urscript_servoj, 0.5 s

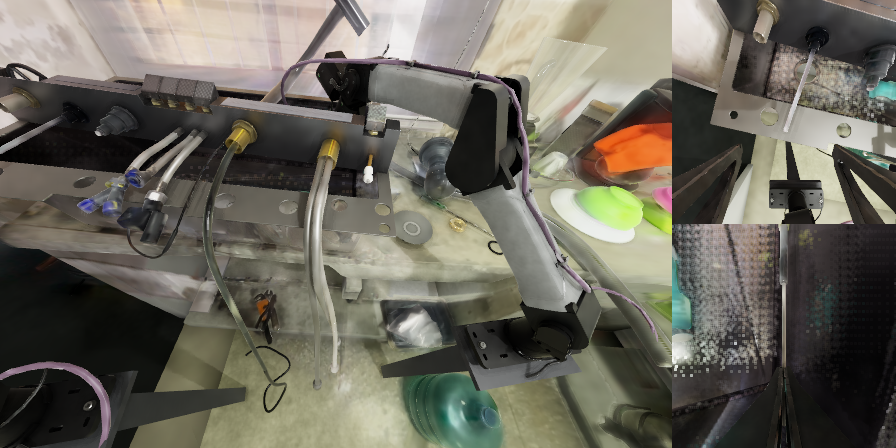R joints 31 147 140 -54 5 -54, 528 -92 107, 45 17 -88, 89 -15 43, 2. L joints 14 74 90 -80 6 11, 271 442 314, 45 -1 -89, 1 -100 2, 90. Camera -17 -15 463, 59 -13 -80, -13 -99 6
servoj([0.5435, 2.5743, 2.4415, -0.9442, 0.0889, -0.9397]) # right
rq_move(249) # right
servoj([0.2383, 1.2994, 1.5779, -1.3959, 0.1124, 0.1979]) # left
rq_move(0) # left

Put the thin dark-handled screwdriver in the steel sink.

servoj([0.5454, 2.5936, 2.4152, -0.9635, 0.0927, -0.9197]) # right
rq_move(255) # right
